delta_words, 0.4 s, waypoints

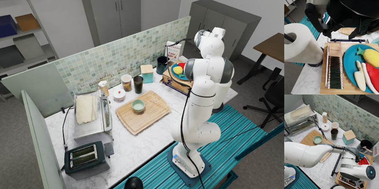R 451 851 923, -18 96 -21, -78 -1 62, 78. Camera 1100, 0 76 65, 100 0 0

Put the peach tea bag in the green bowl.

R right 55 down 12 away 37 tipnear 3 tipleft 2 close 1
